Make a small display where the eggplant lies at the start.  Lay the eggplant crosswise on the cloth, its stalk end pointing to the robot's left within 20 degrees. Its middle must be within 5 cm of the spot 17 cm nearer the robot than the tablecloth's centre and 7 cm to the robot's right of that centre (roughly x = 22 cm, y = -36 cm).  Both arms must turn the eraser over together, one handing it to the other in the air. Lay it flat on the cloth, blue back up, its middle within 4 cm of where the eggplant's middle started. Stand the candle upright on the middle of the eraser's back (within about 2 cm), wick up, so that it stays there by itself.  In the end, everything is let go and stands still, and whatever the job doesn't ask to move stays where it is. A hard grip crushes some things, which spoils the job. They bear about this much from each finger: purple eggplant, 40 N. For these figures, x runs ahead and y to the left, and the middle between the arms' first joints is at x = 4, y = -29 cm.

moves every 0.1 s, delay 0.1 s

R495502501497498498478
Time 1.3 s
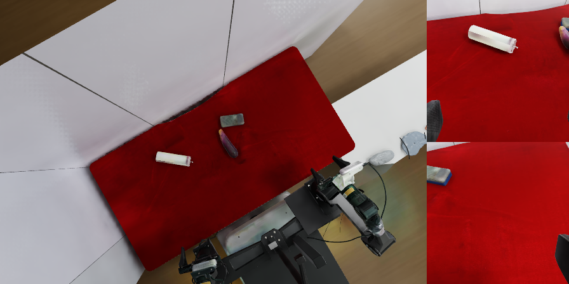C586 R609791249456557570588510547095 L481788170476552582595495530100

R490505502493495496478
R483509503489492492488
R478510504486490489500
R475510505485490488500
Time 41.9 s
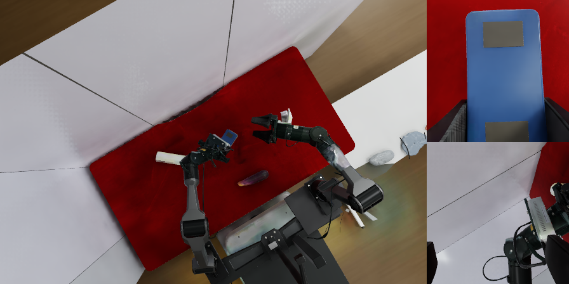C586 R536770284406528518517587454084 L512828268557577529575466443054

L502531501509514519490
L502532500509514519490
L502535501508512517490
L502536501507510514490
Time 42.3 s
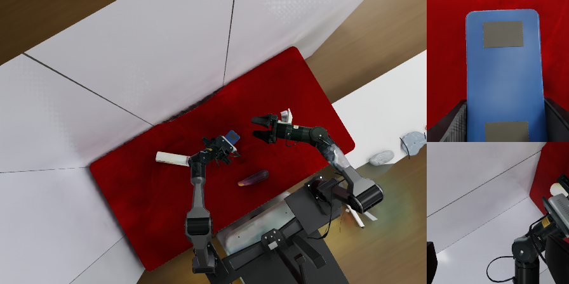C586 R536770284406528518517587454084 L513838269546584530568489427054

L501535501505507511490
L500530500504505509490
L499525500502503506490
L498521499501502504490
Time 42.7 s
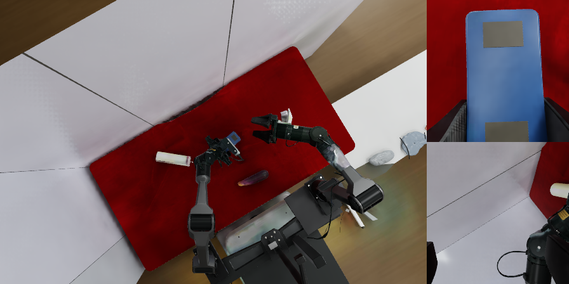C586 R536770284406528518517587454084 L514845269541586531564497423054

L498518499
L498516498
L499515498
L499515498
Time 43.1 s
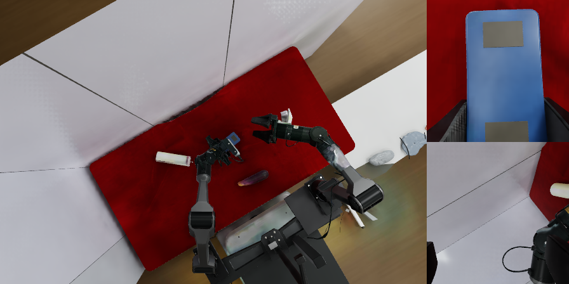C586 R536770284406528518517587454084 L513849269540586530562499422054

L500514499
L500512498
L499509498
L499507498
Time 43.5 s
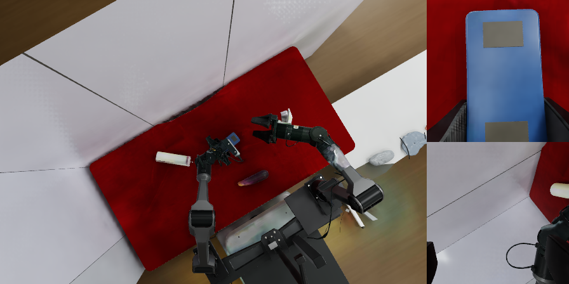C586 R536770284406528518517587454084 L513851269540586530562499422054

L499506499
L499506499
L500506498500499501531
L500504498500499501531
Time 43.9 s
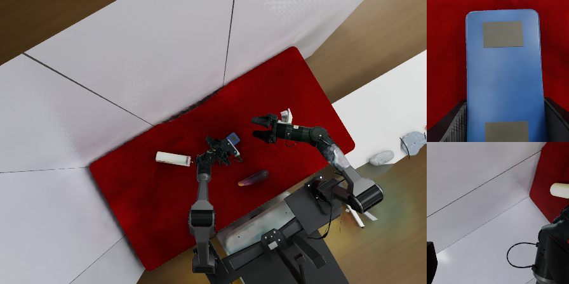C586 R536770284406528518517587454084 L513852269540587531563499422059

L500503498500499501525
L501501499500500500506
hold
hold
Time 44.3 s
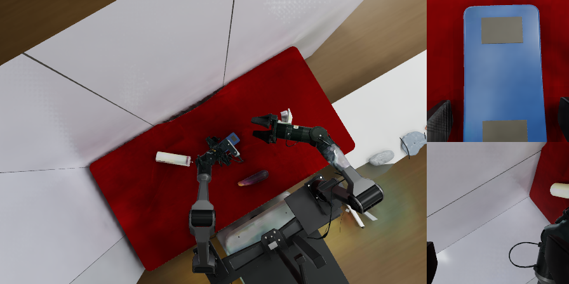C586 R536770284406528518517587454084 L513853269539587531563499422084

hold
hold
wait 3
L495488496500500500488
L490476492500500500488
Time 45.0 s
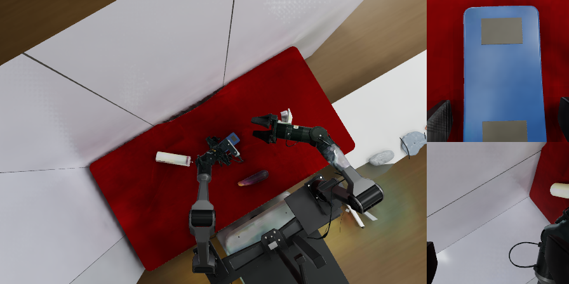C586 R536770284406528518517587454084 L513851268539587531563499422076

L479459485500502503494
L469449479499503506500
L462458478497506512500
L462472480496508518500
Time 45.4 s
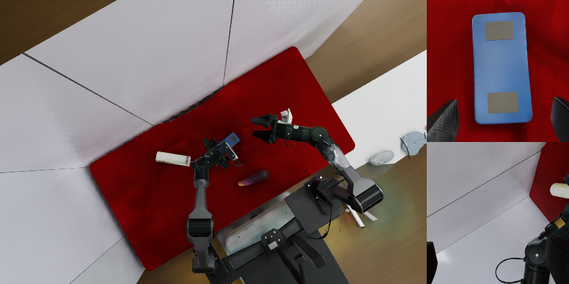C586 R536770284406528518517587454084 L507837265536588531560504420073

L463486483495510521500
L466491487495511523500
L467492490496512523500
L468492491496512523500
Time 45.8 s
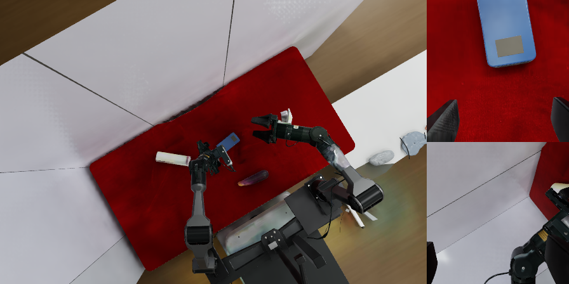C586 R536770284406528518517587454084 L495835259516596522545513412073

L468493491496512523500
L467494492497511523500
L467495492497511524500
L467496492497511524500
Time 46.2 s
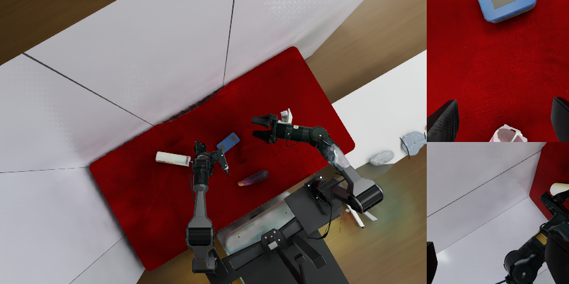C586 R536770284406528518517587454084 L486834257495598518528519406073

L467499491496512524500
L466502489495512524500
L466504489495511524500
L466505489496511524500
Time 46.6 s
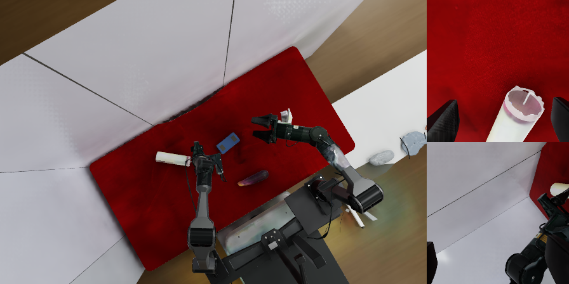C586 R536770284406528518517587454084 L476835254473595516509519402073

L476502494498507516500
L478502496499507515500
L480501499500507514500
L480502498500507514500
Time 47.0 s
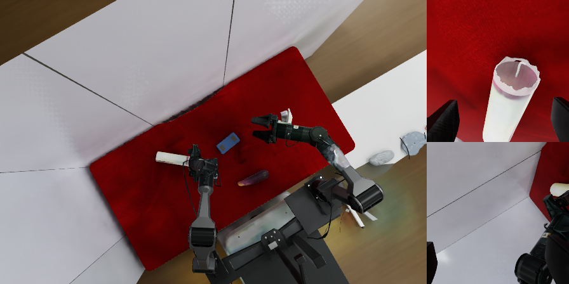C586 R536770284406528518517587454084 L470837251461591515499516401073

L485500500500505511500
L487500500500504509500
L489500500500504508500
L488502499500505508500
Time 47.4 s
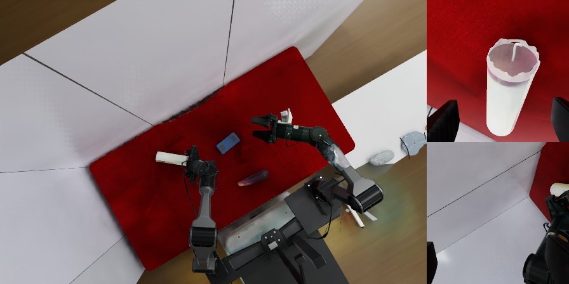C586 R536770284406528518517587454084 L466837250453587517492515401073

L488502500500505509500
L489502500500505509500
L489502501500504508500
L492502501500503506500
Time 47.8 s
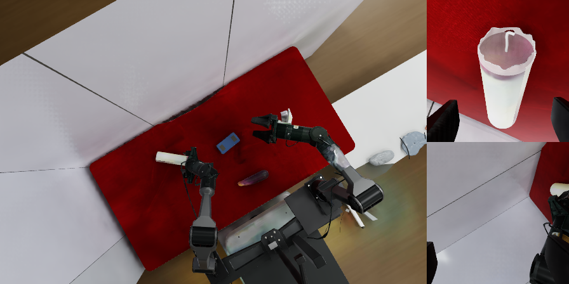C586 R536770284406528518517587454084 L463838250447583519485513402073

L494502501500502504500
L497502501
L497502501
L498502501
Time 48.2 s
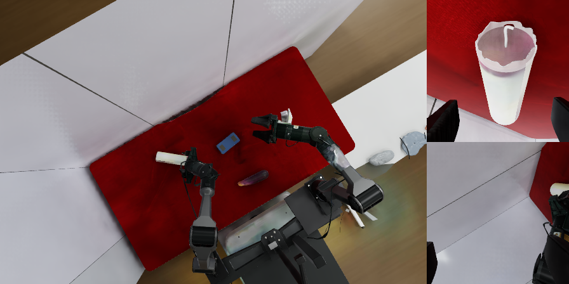C586 R536770284406528518517587454084 L463838250446582520484513402073

L498502501
L498501500
hold
hold
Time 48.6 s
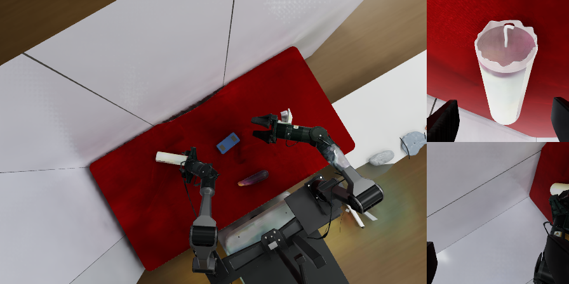C586 R536770284406528518517587454084 L462838250445581520484513402073

hold
hold
L492510503
L486518505
L483522506
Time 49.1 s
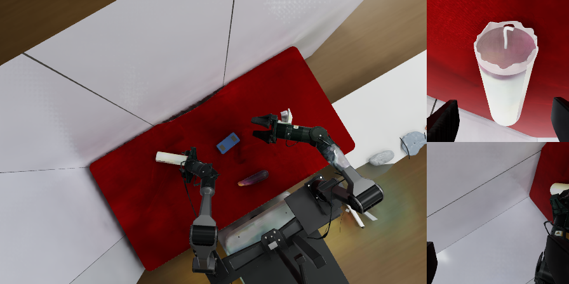C586 R536770284406528518517587454084 L462841250445581520483512402073

L482519506
L486512505
L488507506
L489505507
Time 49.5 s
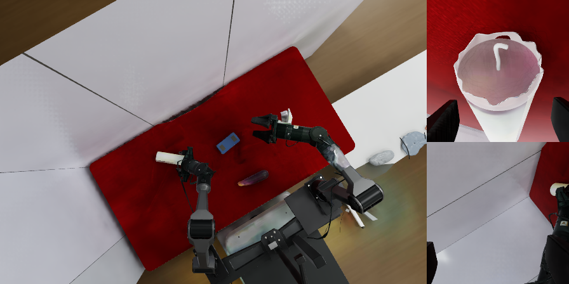C586 R536770284406528518517587454084 L457847251445582519483511402073

L490504507
L491504506
L491503506
L491503505
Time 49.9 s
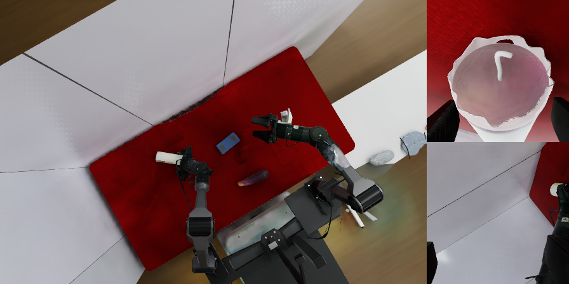C586 R536770284406528518517587454084 L456850252446582519482512402073

L491503506
L492501505
L494499505
L495497504
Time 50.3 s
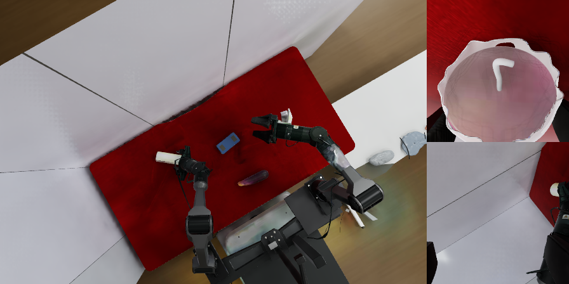C586 R536770284406528518517587454084 L454852252446582519482512402073

L496496504
L496496504
L496496504502498500460
L497497503501499500460
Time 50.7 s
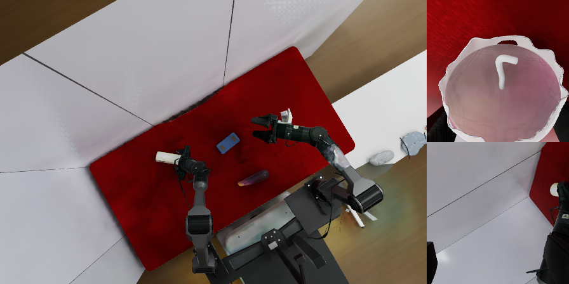C586 R536770284406528518517587454084 L454851253446581520483513402058

L498498501500499500460
L499499500500499500460
L499499500500499500460
L500499499500499500460
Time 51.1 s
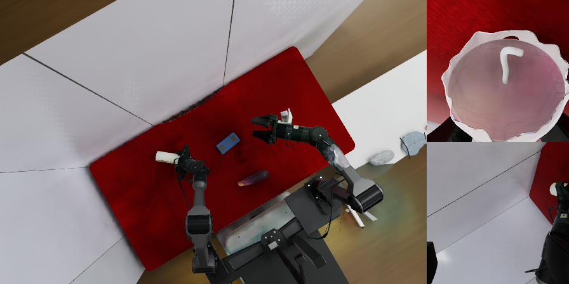C586 R536770284406528518517587454084 L453851253446581520483513402048

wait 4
L508489499
L516478498500500499490
L529465500501498494490
L540455503503498489490
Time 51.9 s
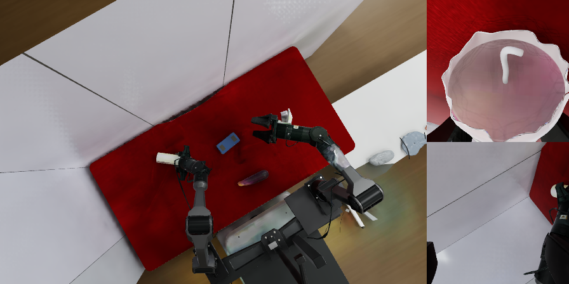C586 R536770284406528518517587454084 L456848252447583517487512402048

L541459509505497483490
L539467512505496480490
L535475513505495478490
L533479512505495477490
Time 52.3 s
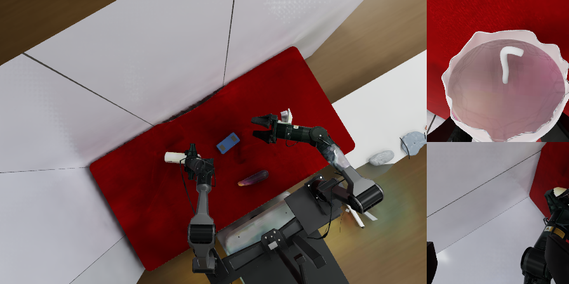C586 R536770284406528518517587454084 L469838255464592518496518402048

L531479513506495477490
L530478514506494477490
L530476515507494477490
L530475515507494477490
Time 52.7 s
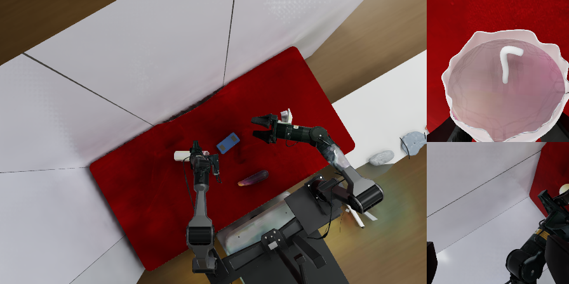C586 R536770284406528518517587454084 L480834258490598519511520403048

L531475515507494477490
L531475515507494477490
L531475516507494477490
L531474516507493477490
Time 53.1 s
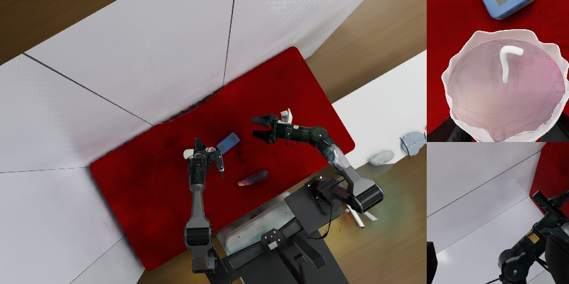C586 R536770284406528518517587454084 L489830261511597522522519404048

L531474516508493477490
L531475516507493477490
L531475516507493476490
L531473517508493476490
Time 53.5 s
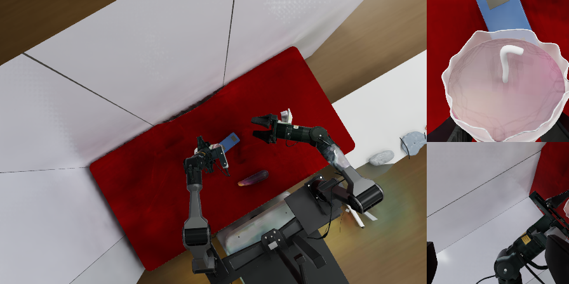C586 R536770284406528518517587454084 L499825264532590528535516408048

L531474516507493476490
L531475516507492476490
L530477516507492476490
L530479516506491476490
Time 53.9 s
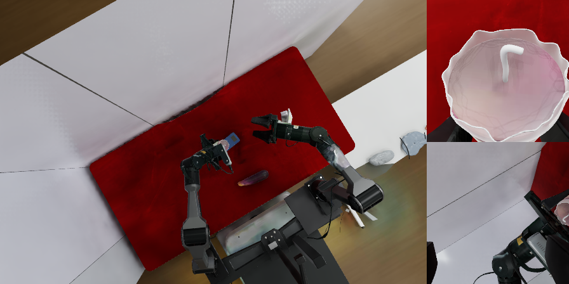C586 R536770284406528518517587454084 L510818269555576536546508412048

L520484512505493484490
L518490512504493484490
L518495512504494485490
L518497511504495485490
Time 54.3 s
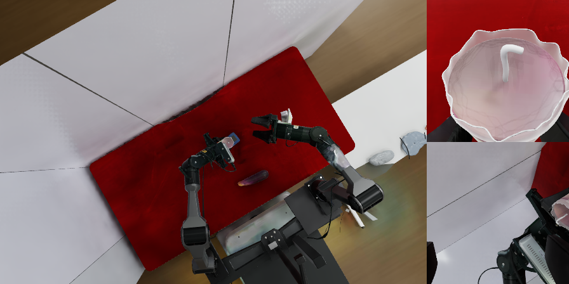C586 R536770284406528518517587454084 L515816271564565541552503415048

L512502509504495490490
L508504506503497494490
L505504505502498497490
L505504504502498498490
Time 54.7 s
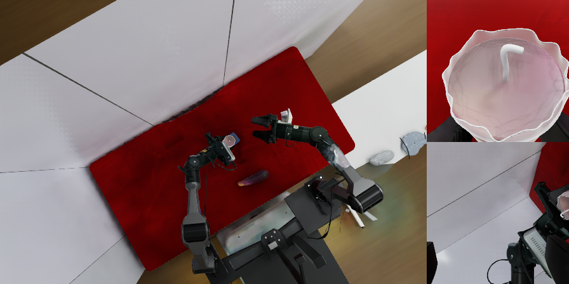C586 R536770284406528518517587454084 L518819273567559544555500417048

L504504503502498498490
L504504503502498498490
L505504503501498498490
L504501502
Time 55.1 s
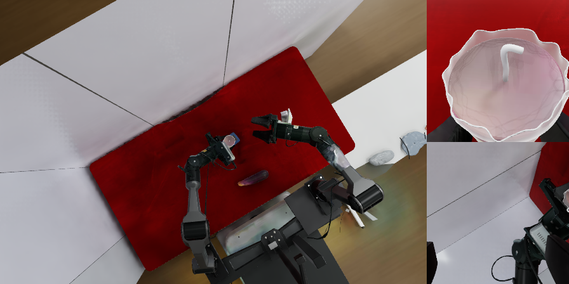C586 R536770284406528518517587454084 L518822273567558545556500417048

L504499502
L504496502
L504495502
L504495502
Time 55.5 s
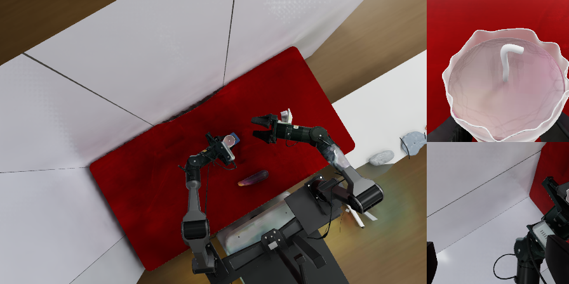C586 R536770284406528518517587454084 L518822273567558546556499417048

L504495502
L503496501
L502497500
L501497500
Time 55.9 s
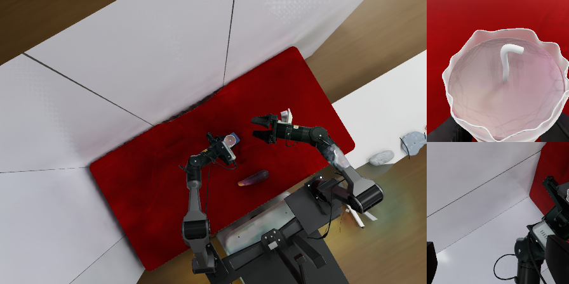C586 R536770284406528518517587454084 L519822274567558546557499418048

L500497500
L500496501
L500497500
hold
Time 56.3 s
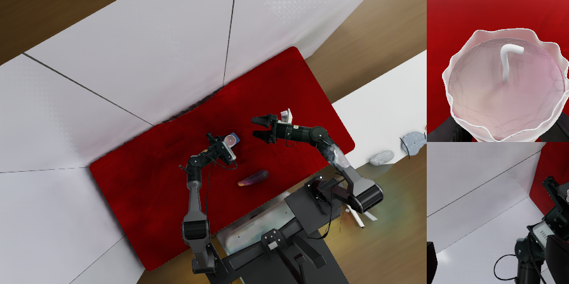C586 R536770284406528518517587454084 L519821274567557546557499418048

hold
hold
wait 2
L501502498
L501504496
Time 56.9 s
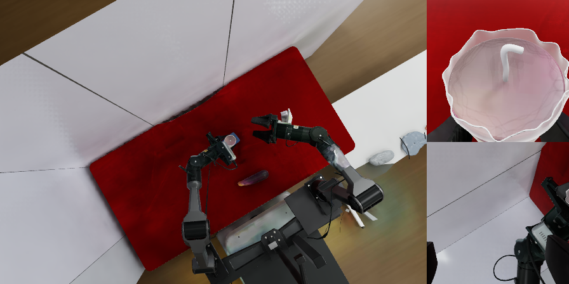C586 R536770284406528518517587454084 L519821273567557547557500418048

L501504496
L501504498
L501504499
L500505500
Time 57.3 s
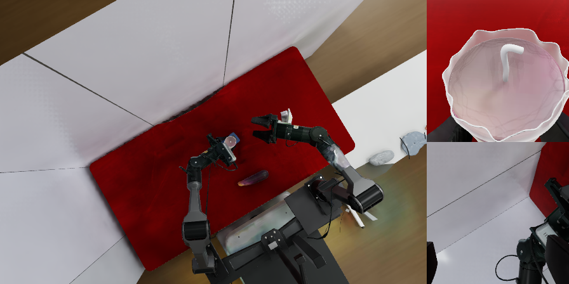C586 R536770284406528518517587454084 L519822273567557547557500418048

L500507500
L500508500
L500509500
L500511500
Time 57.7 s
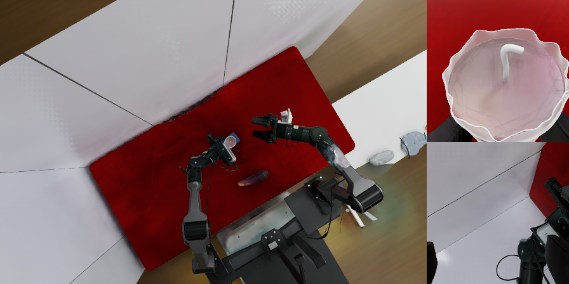C586 R536770284406528518517587454084 L519823273567557547557501418048

L500513499
L500513499
L500513499
L500511499
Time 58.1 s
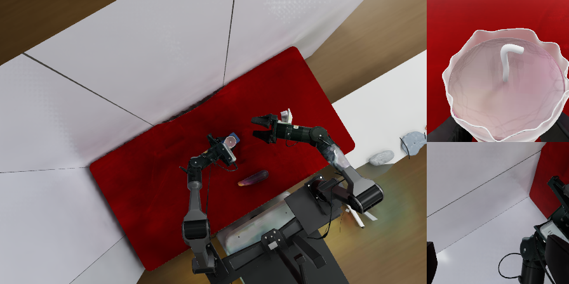C586 R536770284406528518517587454084 L519825273567557548557501418048

L500509499
L500509499
L500509499
L500509499
L500508499
L500508499
L500507499
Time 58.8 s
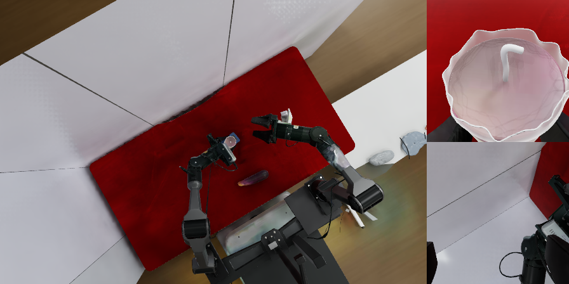C586 R536770284406528518517587454084 L519825273567556548557501418048

L500506499
L500506499
L500500500500500500490
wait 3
L500500500500500500531
L500500500500500500531
L500500500500500500526
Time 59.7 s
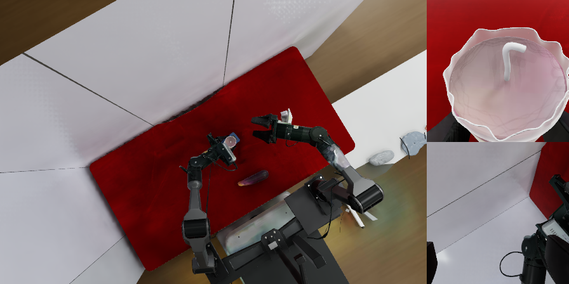C586 R536770284406528518517587454084 L519826273567557547557500418075

L500498500500500500506
L500497500
L500497500
L500497500
L500498500
L500498500
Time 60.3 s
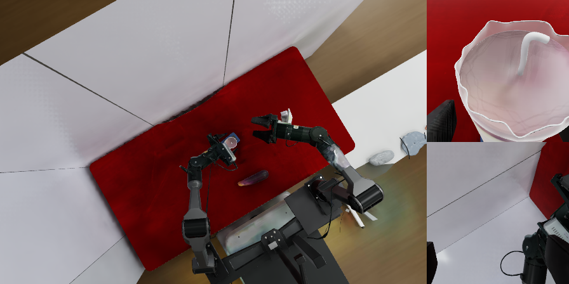C586 R536770284406528518517587454084 L519826273567557547557500418077

L500498500
L500498500
L500498500
hold
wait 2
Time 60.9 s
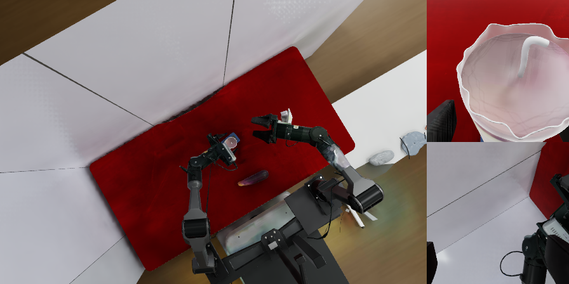C586 R536770284406528518517587454084 L519826273567557547558500418077

hold
L497496498500500500522
L494493496500500500522
L488484491500500500511
L482478486
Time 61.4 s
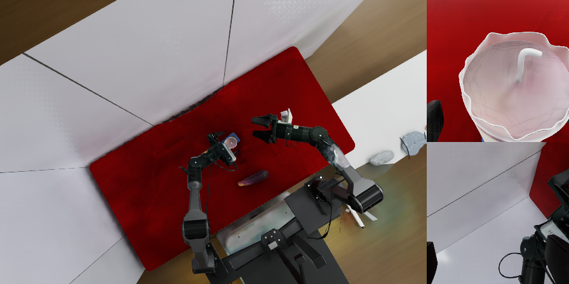C586 R536770284406528518517587454084 L519822273567556548557502418099

L477475482
L476475481
L477475480
L478476480
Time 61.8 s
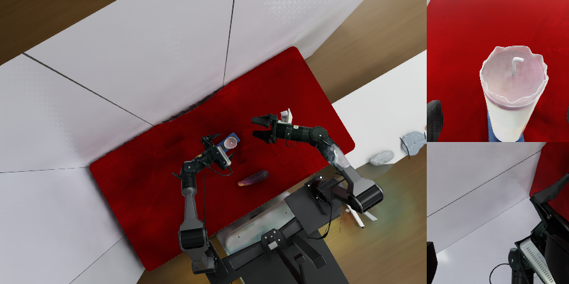C586 R536770284406528518517587454084 L511811268567556549557503418099

L486486485
L493496491
L497504495497500499500
L499506496497500499500
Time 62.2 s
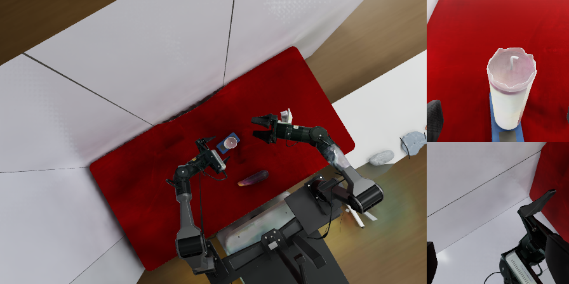C586 R536770284406528518517587454084 L508807266567556549557502418099

L499506496
L499506497
L499505497
L499504498
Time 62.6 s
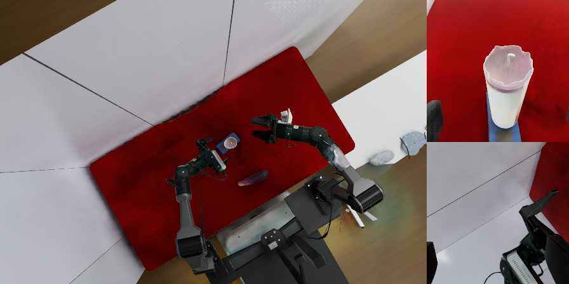C586 R536770284406528518517587454084 L508808265568556547557501418099

L499503499
hold
hold
hold
